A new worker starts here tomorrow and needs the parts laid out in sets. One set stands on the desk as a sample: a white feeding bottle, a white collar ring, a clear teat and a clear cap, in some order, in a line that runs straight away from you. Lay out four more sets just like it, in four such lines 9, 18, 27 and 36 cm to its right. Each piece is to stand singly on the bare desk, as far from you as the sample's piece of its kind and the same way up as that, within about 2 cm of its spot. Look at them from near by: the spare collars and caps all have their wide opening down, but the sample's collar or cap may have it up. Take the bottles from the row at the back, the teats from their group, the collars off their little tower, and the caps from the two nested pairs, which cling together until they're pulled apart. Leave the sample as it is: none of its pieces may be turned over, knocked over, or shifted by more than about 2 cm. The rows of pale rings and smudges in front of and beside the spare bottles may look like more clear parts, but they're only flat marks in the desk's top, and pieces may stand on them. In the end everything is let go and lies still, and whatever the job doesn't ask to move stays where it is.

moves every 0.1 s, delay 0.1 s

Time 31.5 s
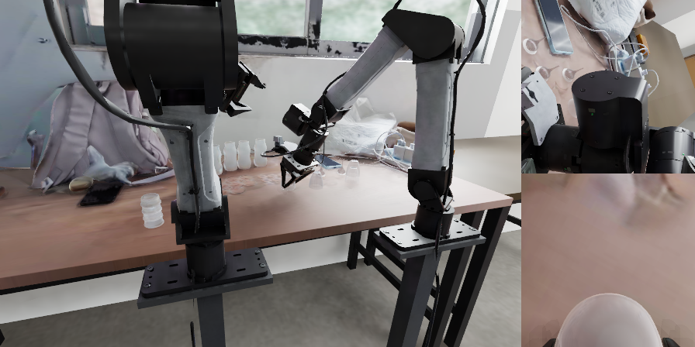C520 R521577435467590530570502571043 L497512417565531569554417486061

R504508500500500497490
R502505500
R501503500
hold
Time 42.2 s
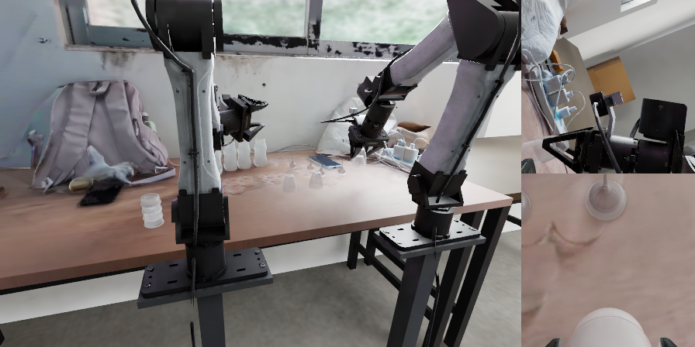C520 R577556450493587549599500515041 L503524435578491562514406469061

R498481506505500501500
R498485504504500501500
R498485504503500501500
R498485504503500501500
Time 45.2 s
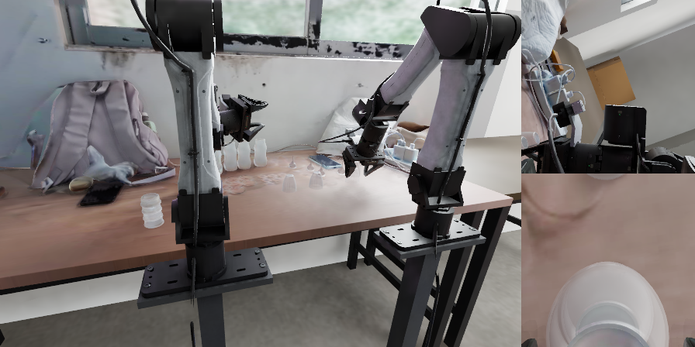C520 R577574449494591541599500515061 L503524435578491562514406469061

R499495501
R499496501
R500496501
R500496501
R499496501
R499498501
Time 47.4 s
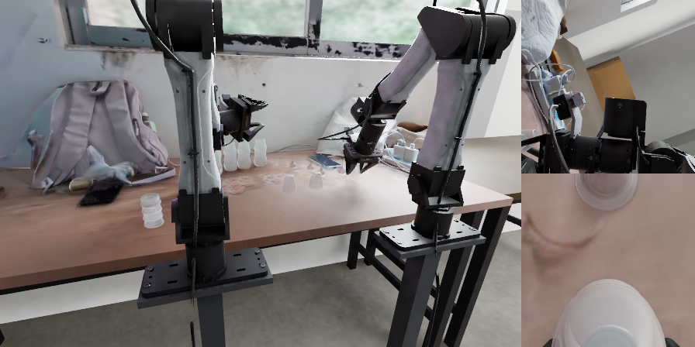C520 R576573453494590542599500514043 L503524435578491562514406468061

R499486500505500501490
R499471500504500501490
R498457499503501502490
R486447500495506510490
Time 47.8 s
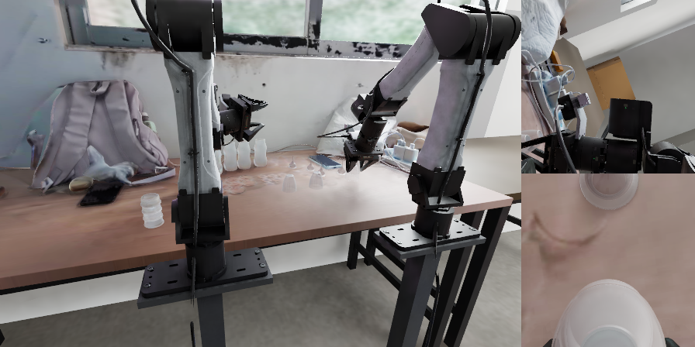C520 R576570452494591542599501514043 L502524436578491562514406468061

R475443501489511519490
R464452501484515526490
R458466500479517530490
R455477495474518533490
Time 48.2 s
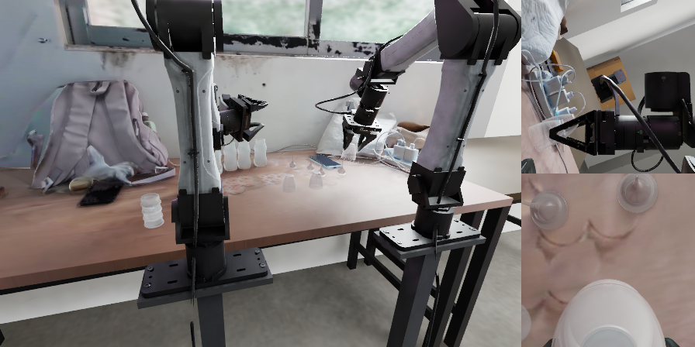C520 R570552452484594530599517502043 L502524436578491562514406469061

R454477494473519534490
R453474494473520534490
R453472494473520534490
R453471493472520535490
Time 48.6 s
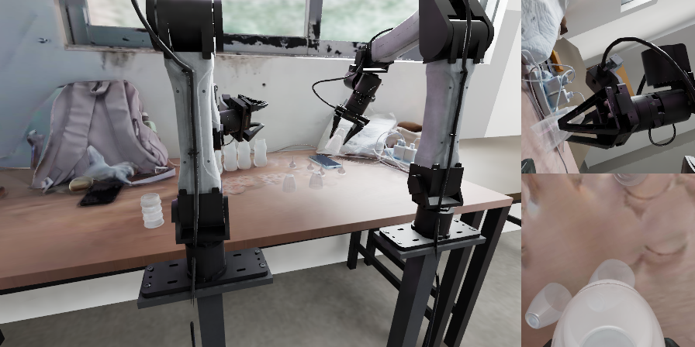C520 R558545450459591508587542475043 L502524436578491562514406469061

R453470492471520535490
R454468491469519535490
R454467491468519535490
R453465491468518535490
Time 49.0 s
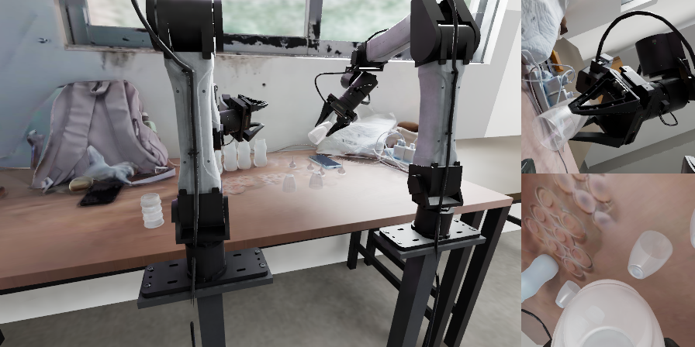C520 R545538449432574497563556446043 L502524436578491562514406469061

R454464490467518536490
R459469486466516533490
R466471480464514530490
R479473479472509521490
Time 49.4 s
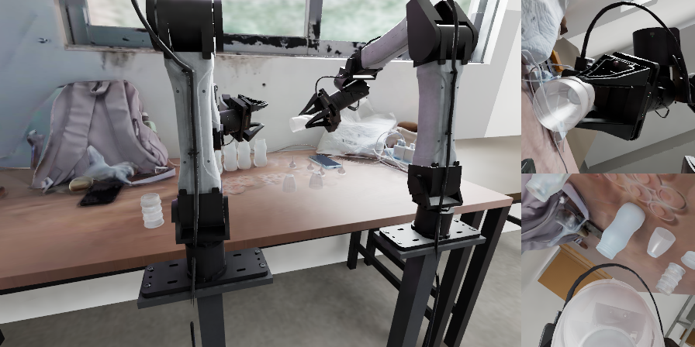C520 R531531452411546498532558425043 L502524436578491562514406469061

R491480478476504513490
R498490483484502507490
R500495487492500504490
R501496488495499503490
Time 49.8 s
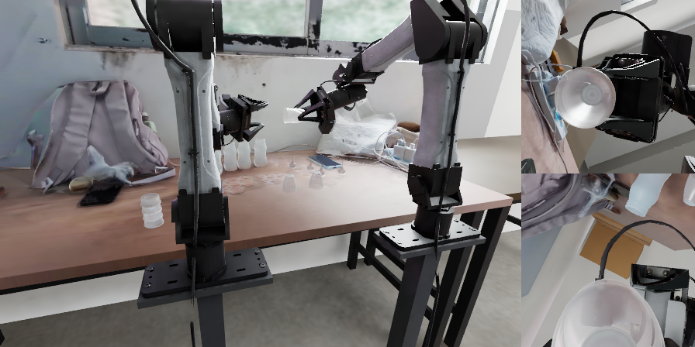C520 R527526449406534496520545413043 L502524436578491562514406469061

R501495489498499503490
R500496491
R500497495
R500499498
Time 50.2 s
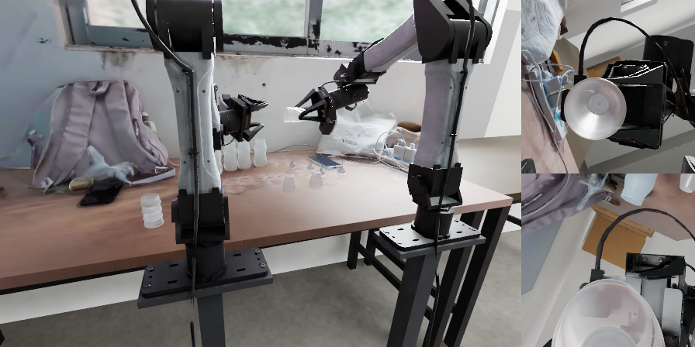C520 R527525447405532495519543412043 L502524436578491562514406469061

hold
hold
hold
hold
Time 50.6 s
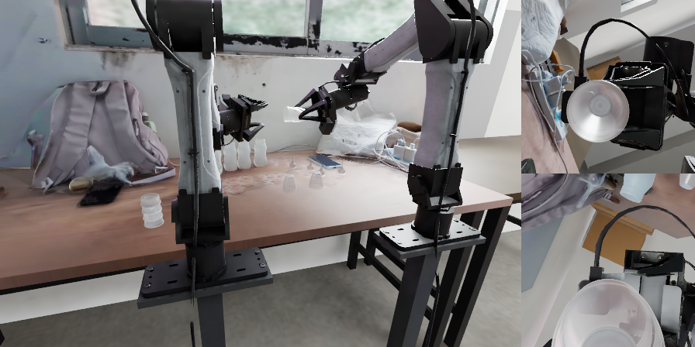C520 R527525446405532495519543412043 L502524436578491562514406469061

L510500506
L520501512
L534502521
L541502529500496499500
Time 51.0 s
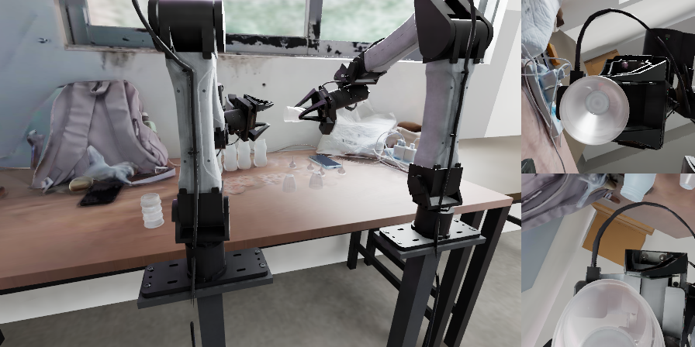C520 R527525446405532495519543412043 L508524437581491558513406468061

L534502528501495499500
L523501525501493500500
L508501517500493500500
L500499511501494500500
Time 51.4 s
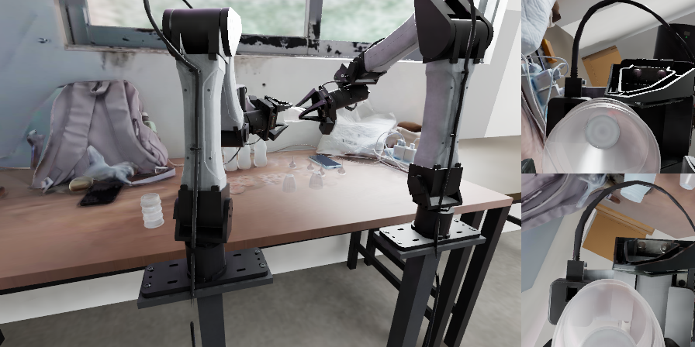C520 R527525446405532495519543412043 L521525444581491558512406468061

L496500507500495500500
L496500505500496500500
L497500504
L498500503
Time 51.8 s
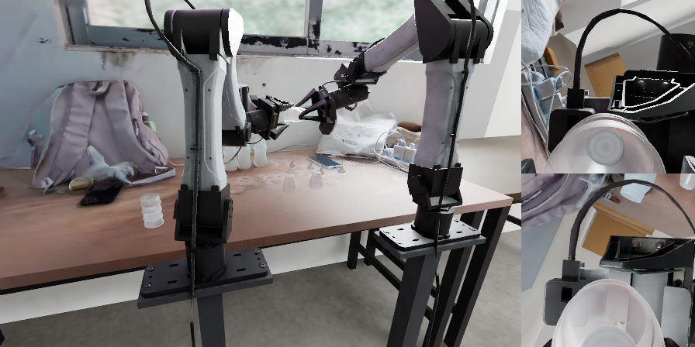C520 R527525446405532495519543412042 L521525445579491560513406468061

L498500502
hold
hold
hold
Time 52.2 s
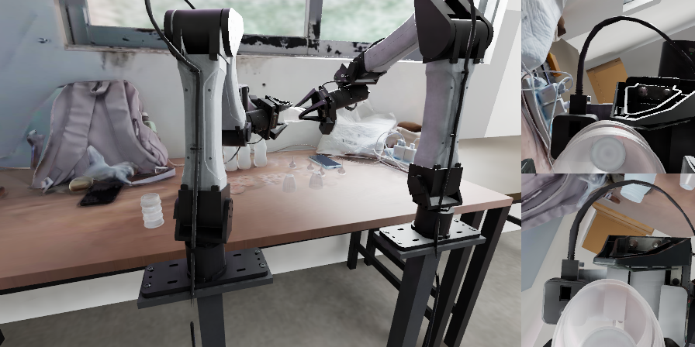C520 R527525446405532495519543412042 L520525446578491562514406469061

hold
hold
L500500500500501500472
L500500500500500500472
L500500500500500500488
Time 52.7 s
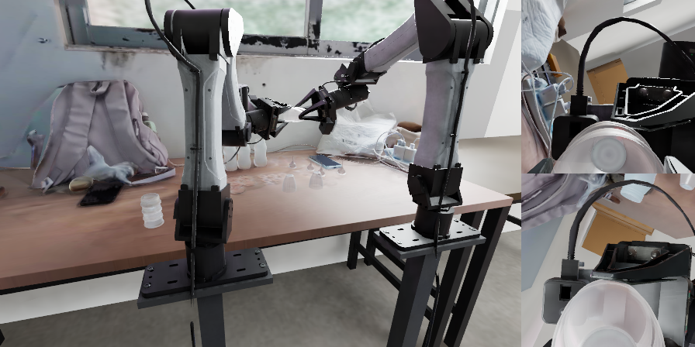C520 R527525446405532495519543412042 L520525446578491562514406469044

L500500500500501500492
R502500501 L498500499500501500492
R505500502 L496500498500500500492
R509501503 L492500497
R512500505 L488499496
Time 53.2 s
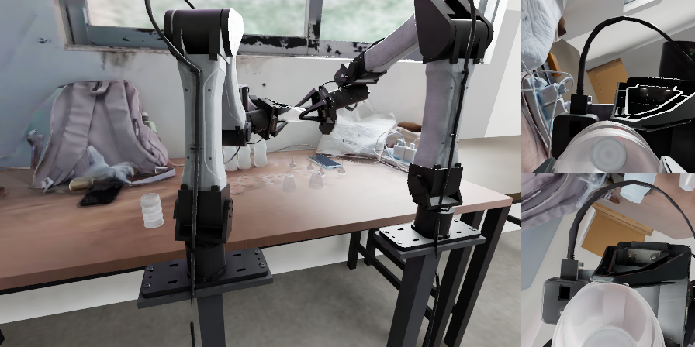C520 R527525446405532495520544412042 L521525446579491561514406469043

R518504507504497498490 L468494485499498504490
R524509510509494496490 L448490474497495509490
R510518508522486494490 L439482459497493516490
R495525506534479491490 L448475446501496522490
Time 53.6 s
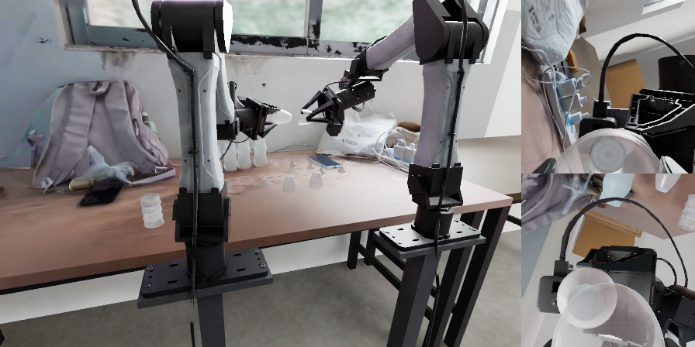C520 R532527444407536490525540412042 L509526443576503565520404481043

R485530501538475488490 L456471440505499526490
R479533496537474485490 L456469444508500528490
R479536495536474483490 L455464451511501530490
R480538496535475483490 L454463454512501532490
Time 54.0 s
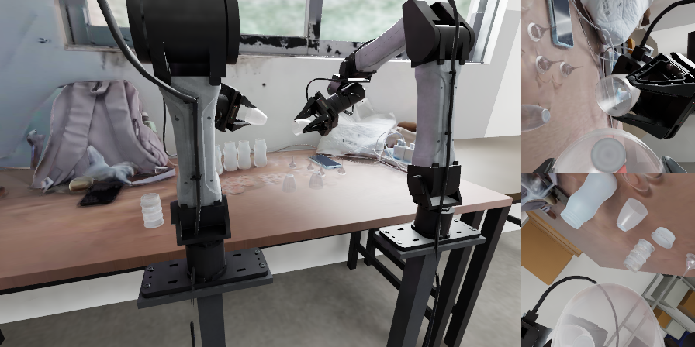C520 R527534441415550483550563441042 L492522422568531567539408502043

R482539497534476482490 L470471473516504526490
R483542496532477481490 L486480491518506519490
R485545494531477480490 L497491498513506511490
R486545493531477479490 L500495498507503504490
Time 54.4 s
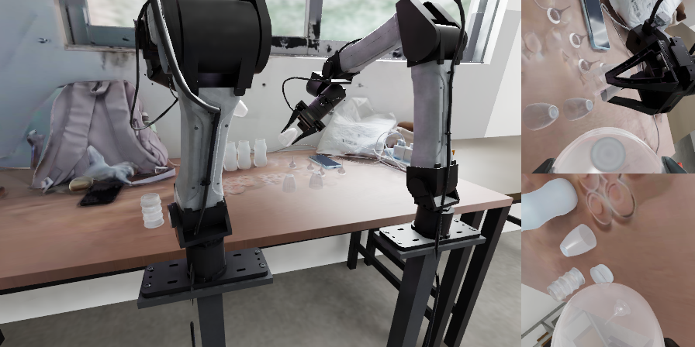C520 R518543438429568485570570484042 L482515414560540569559419496043

R486543493532478479490 L500494498504502502490
R487542494532478479490 L500494498503501500490
R488541495532478479490 L501494498
R488540497533479479490 L501495499
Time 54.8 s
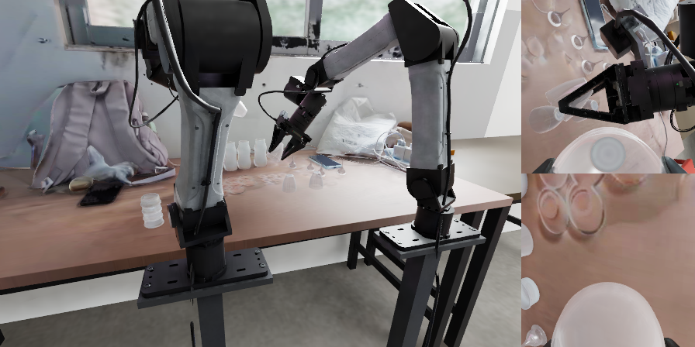C520 R509554433444583494579555526042 L482515414560540569561421492043

R489542497533479478490 L501496499
R490545497533479478490
R492551499531481478490
R495557500529483477490
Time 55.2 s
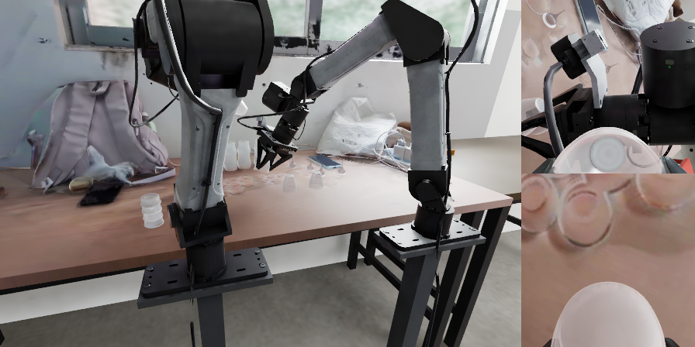C520 R500563428454588513573529562042 L482514413561539569561421491043

R502551503520490481490
R508543505513495486490
R511528508507500491490
R510519506503501493490
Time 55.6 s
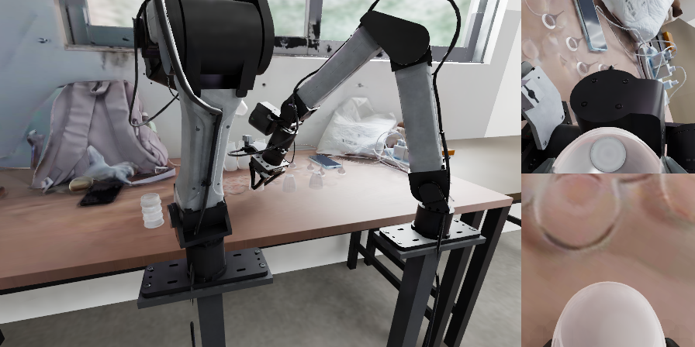C520 R498575427463589526566506575042 L482514413561538569561421490043

R507514504501501494490
R505513503500501495490
R505513503500502495490
R505513503500502495490
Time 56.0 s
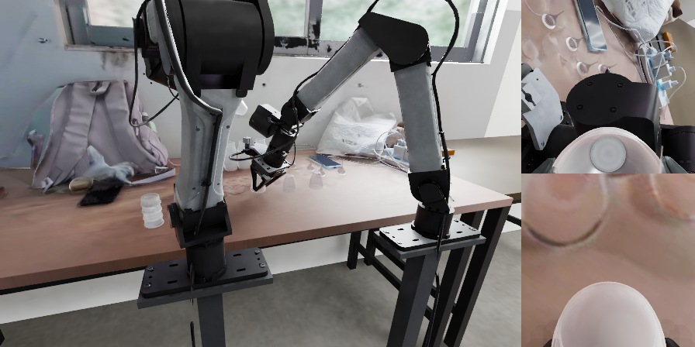C520 R499576428465589528565503576042 L482514413561538569561421491043

R503510503500502497490
R501504502
hold
hold
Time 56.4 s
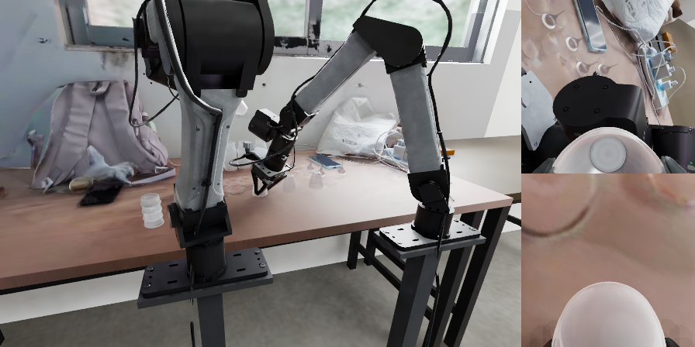C520 R500579428468590528566500575042 L482514413561538570560421491043

hold
hold
R499500501500500500526
R499501501500500500526
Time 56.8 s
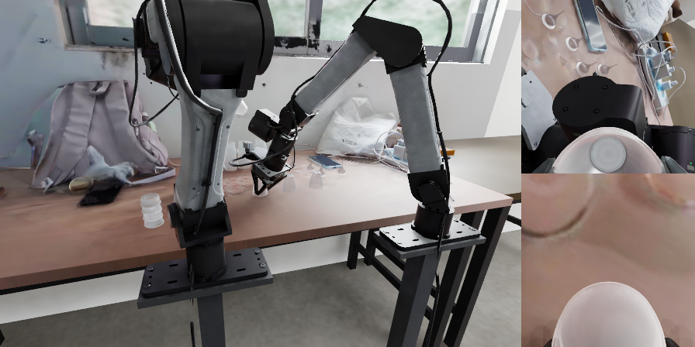C520 R500579428468591528566500575047 L482514413561538570560421491043

R499492501501500502516
R498481501502500504500
R501467502499502506500
R503452503496505507500
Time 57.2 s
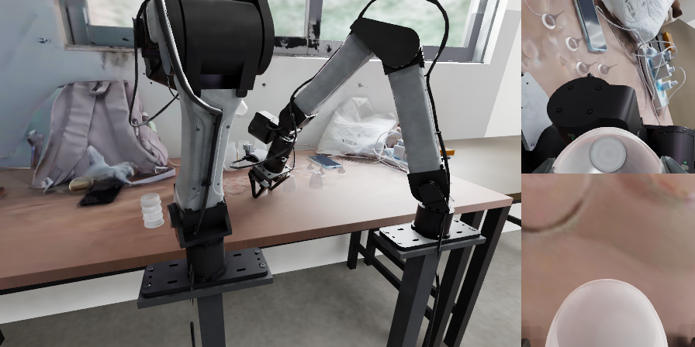C520 R501580428470591527566499575067 L482514413561538570560421491043

R507440509488512514500
R511436516480519521500
R518442516473524524500
R517448511470524525500
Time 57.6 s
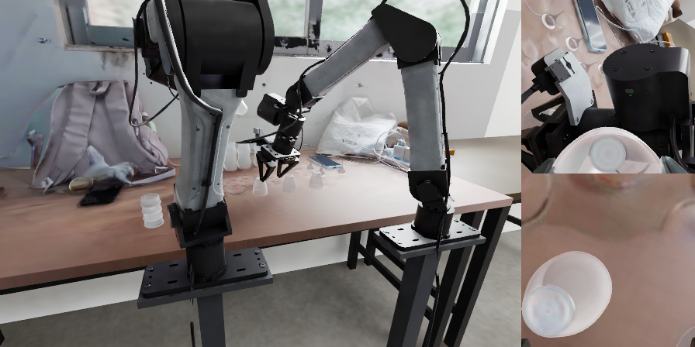C520 R508568431469593519577513563067 L482514413561538570560421491043

R515450507468524526495
R514449506468524527495
R514447506469524527500
R515445506469524527500
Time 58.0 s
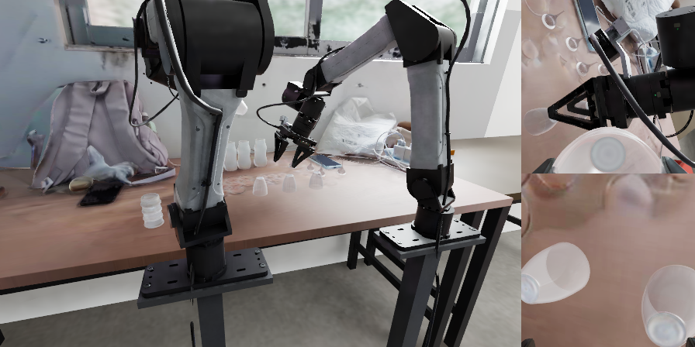C520 R518559436457590499586542527063 L482514413561538570560421491043

R515444507470524527500 L512503509502501496490
R515444509471524527500 L524505518503503492490
R516446509470524527500 L544519525498505483490
R517448509470524526500 L555532531493506476490
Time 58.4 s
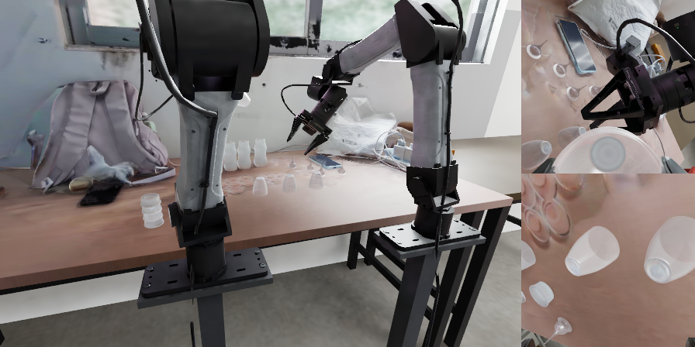C520 R527547440438577487578560484063 L486509419563528573561425476043

R517450511469525526500 L560539537488505471490
R518453512469525525500 L560546540483505469490
R519454513468525525500 L558548542481504470490
R520453514469525525500 L557549543482504471490
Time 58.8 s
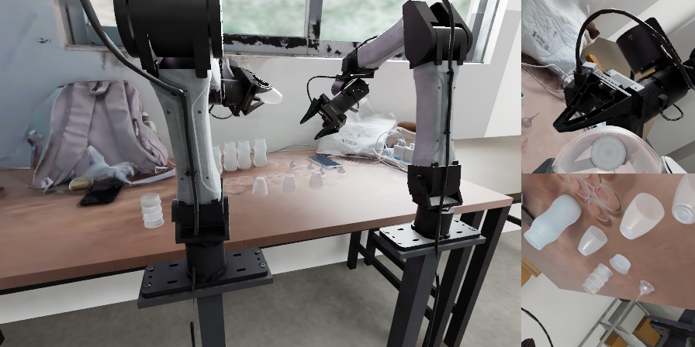C520 R536536443421559484556560444063 L507511433577503564539419457043

R519455515472524524500 L547545537482502476490
R518457514474523522500 L536541531482501481490
R510467510483515517500 L519524520487499488490
R503475505491508512500 L509510512492498493490
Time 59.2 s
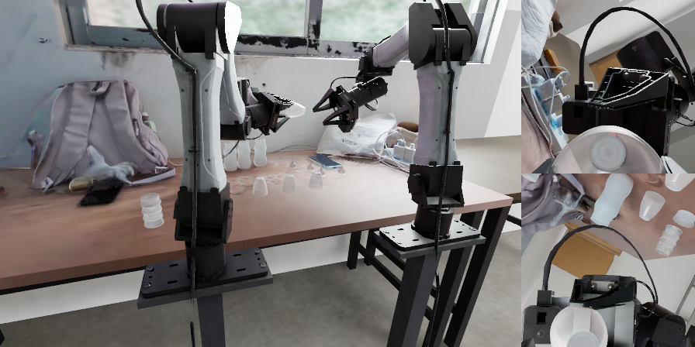C520 R544527447409541491529546416063 L522522444580491559517409463043

R499482503497504509500 L503507505494497497490
R499486502499503507500 L503507503496498498490
R500487502500502507500 L504507502497499499490
R500488501500502506500 L504508502497499499490
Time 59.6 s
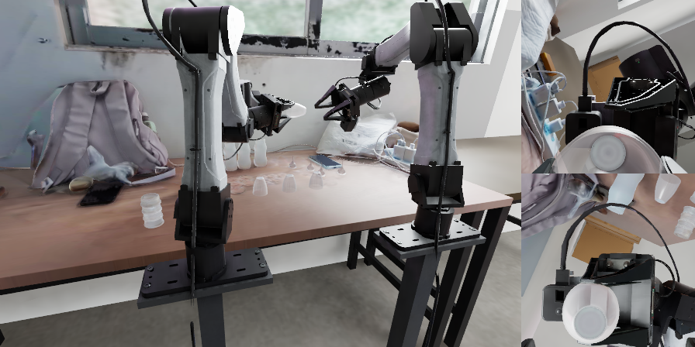C520 R544524448407537493523542412063 L523522446579490561514407466043

R501490502502501505500 L503508502
R501492501501501503500 L501507501
R500494500 L500504500
R500496499 L501502500
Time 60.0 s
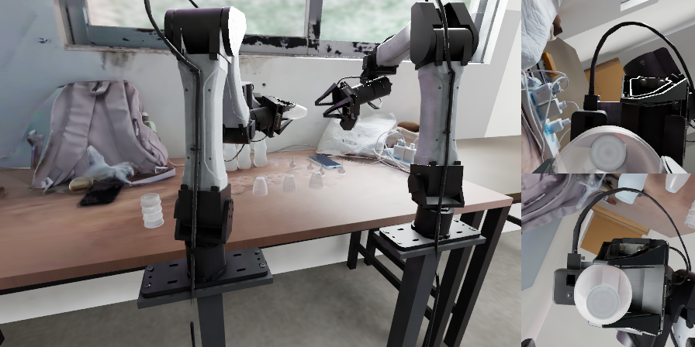C520 R544522448406532494520542412063 L523523446578490562513406468043

R500498499 L501503499
R500498499 L501503499
L500502499
L500502499
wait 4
